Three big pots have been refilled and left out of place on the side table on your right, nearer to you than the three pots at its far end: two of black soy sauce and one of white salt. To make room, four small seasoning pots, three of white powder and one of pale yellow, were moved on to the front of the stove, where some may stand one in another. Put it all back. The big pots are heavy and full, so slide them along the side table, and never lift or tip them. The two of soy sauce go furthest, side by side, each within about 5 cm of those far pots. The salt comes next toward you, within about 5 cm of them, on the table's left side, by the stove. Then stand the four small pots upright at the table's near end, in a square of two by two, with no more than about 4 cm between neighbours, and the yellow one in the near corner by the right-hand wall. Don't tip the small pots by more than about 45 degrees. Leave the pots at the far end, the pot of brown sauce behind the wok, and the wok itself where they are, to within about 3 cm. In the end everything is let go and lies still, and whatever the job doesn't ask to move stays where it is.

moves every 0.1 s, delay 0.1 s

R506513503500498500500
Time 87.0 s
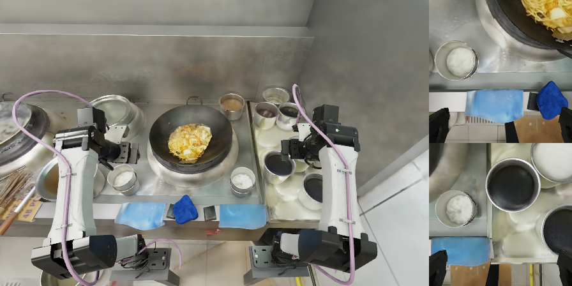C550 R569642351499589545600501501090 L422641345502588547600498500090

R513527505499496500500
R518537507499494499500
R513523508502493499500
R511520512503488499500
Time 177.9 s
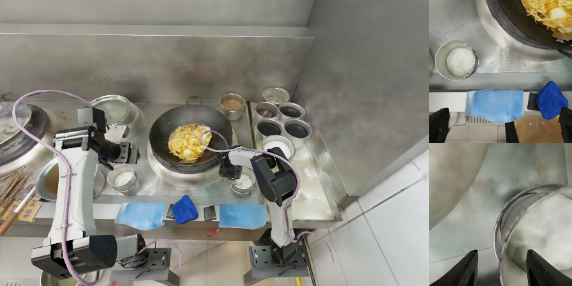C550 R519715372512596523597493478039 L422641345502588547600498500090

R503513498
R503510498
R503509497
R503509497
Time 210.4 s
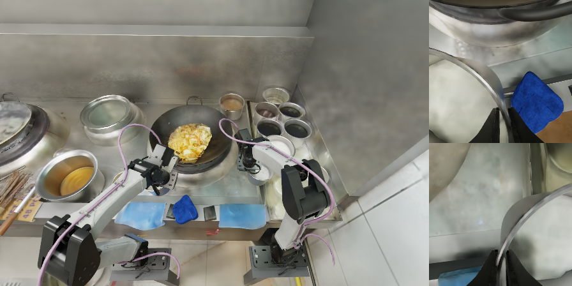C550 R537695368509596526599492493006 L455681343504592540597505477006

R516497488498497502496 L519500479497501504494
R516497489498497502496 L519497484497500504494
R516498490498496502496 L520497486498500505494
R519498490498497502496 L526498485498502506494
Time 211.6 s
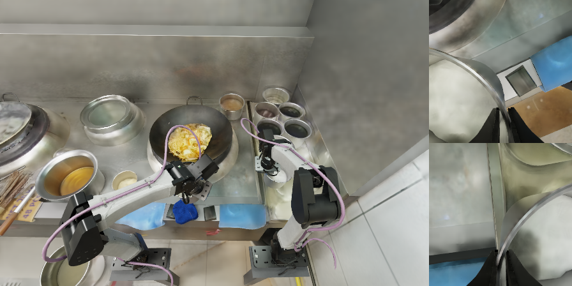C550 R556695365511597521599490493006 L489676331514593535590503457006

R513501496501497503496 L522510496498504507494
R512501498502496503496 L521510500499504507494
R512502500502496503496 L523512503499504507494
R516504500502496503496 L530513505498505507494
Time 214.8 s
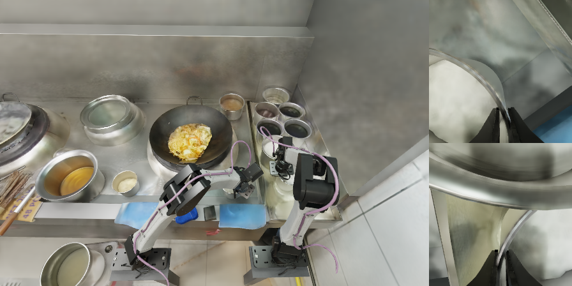C550 R576712371511597521599490494006 L536719353520593531578504438006

R493511502501499503496 L485532493497500507494
R493510501501499503496 L484529493497500507494
R493509500501499503496 L484525493497500507494
R493508500500498503496 L484523493497500507494
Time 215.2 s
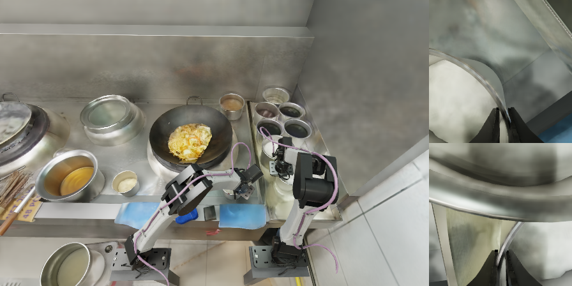C550 R576713371511597521599490494006 L537722353520593531578504438006

R493507499500498503496 L484522493497500507494
R493507500500498504496 L484522493497500507494
R492506500501499503496 L484522493497500507494
R493506500501499503496 L484520493497500506494
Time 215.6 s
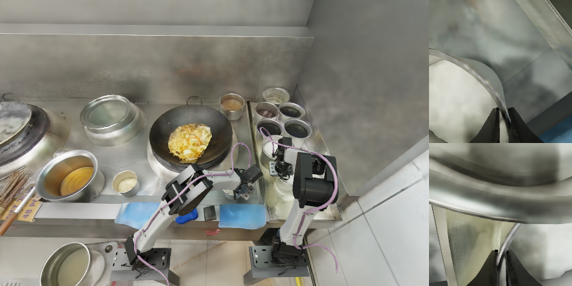C550 R576714371510597521599491494006 L536723353519593531578504438006

R494504499 L487514495498500505494
R496502500 L493505498499500503494
R497502500 L498499501
R497501500 L498499501
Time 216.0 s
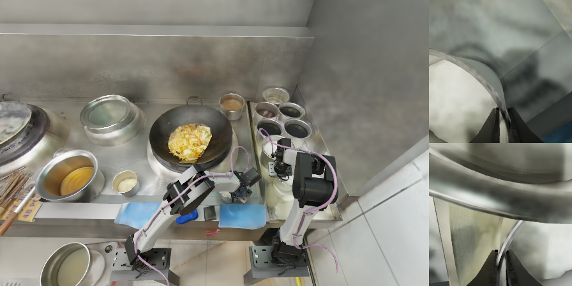C550 R575714371510597521599491495006 L533728351515595529578506438006

R498501500 L498499501
R498501500
R498501500
R498501500
R498501500
R498501500
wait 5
R499501500500500501534 L501499500500499500532
R499501500500500501534 L501499500501499500532
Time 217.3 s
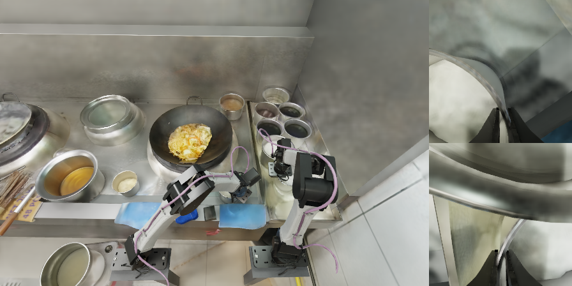C550 R575715371509597522600492495010 L533728351514595529578507437010

R500500499499500500524 L501500499500500499524
R503501494496500499500 L499503496
R504501493496500498500 L499504496
R504501493496500498500 L499504495
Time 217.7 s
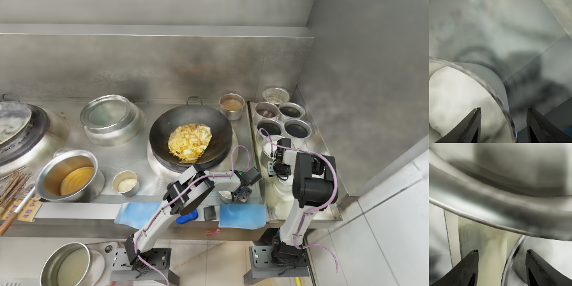C550 R573714373506597525600495496038 L533727352514594531578509438037

R504501494496500498500 L499504495
R503495495497500498500 L499491494
R503489497 L499476493
R502484500 L493462493
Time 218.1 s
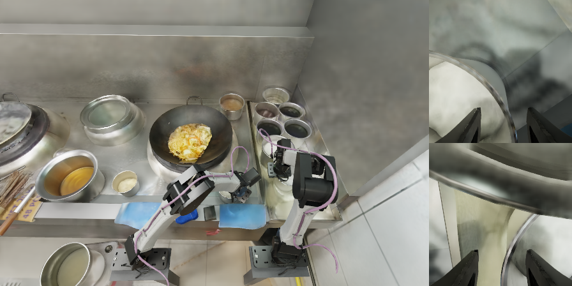C550 R573715371506598521600494496038 L532727351514595529578508438037

R502481502 L487452494
R502479503 L484455493
R502478503503500499500 L475464493499499501500
R502477504503500499500 L465474491498498503500
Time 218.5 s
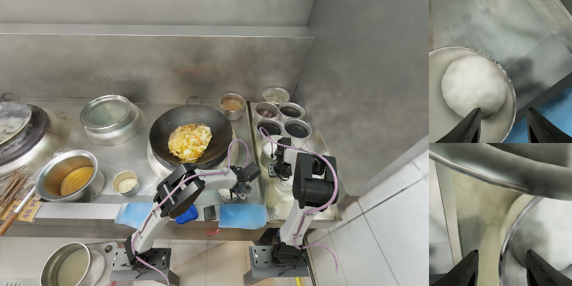C550 R574713369507598518600494496038 L531714350517594531578506438037

R502477504503500499500 L456479491497497504500
R502480504503500499500 L467484496498498503500
R500480503504500499500 L468483498499498501500
R498480502504500499500 L466484498
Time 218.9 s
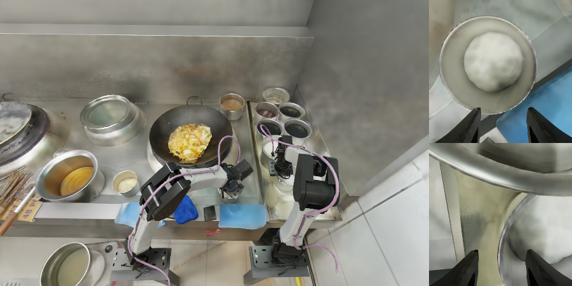C550 R574710369507598518600494496038 L520707347514594530580507440037

R496478502504500499500 L457485495498499501500
R496481503504500500500 L468485499
R493482503504500501500 L470485500500499500500
R491483503504500501500 L466487497499499501500
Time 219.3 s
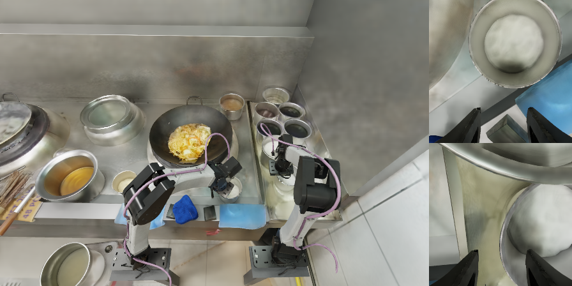C550 R573707368506598519600494496038 L509702346513595530581507442037

R487482503504500502500 L457489495
R489483504504500502500 L467489497499499501500
R486485502504500503500 L467489498499499501500
R484487502505501504500 L465491497499499501500
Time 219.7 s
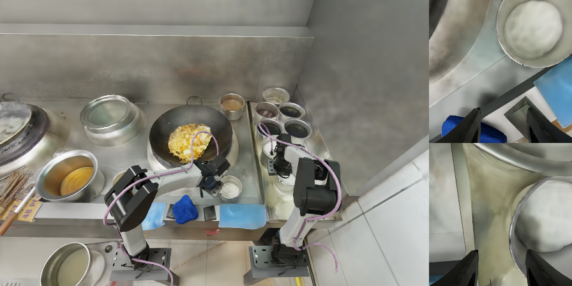C550 R571705368506598519600495496038 L498699345512595530583507444037

R479487501505500504500 L456492495498499502500
R482490500504500504500 L465492497
R482494497503501504500 L466492497499500502500
R481498495502501505500 L464495496498500502500
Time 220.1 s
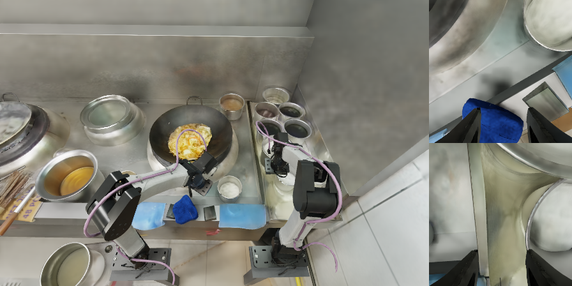C550 R566703368503598521600497496038 L487695344511595531585507447037

R478499494502501505500 L455496495497499502500
R482497497503501504500 L465496496498499502500
R482497499504501504500 L466497497498500501500
R482497499505501504500 L464499497498500502500
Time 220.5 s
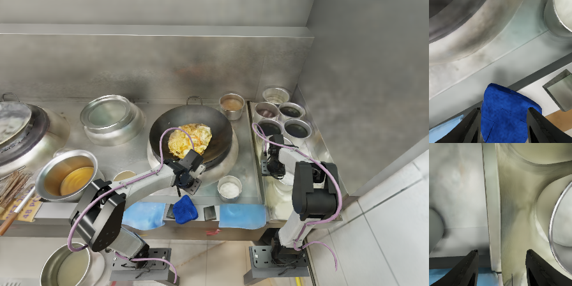C550 R561704366500598520600500496038 L475693344509595531586508450037

R479497499505501504500 L456501497497499502500
R482496501505500503500 L466499497
R483496502505501503500 L467501498
R482497502505501504500 L466503499497502501500
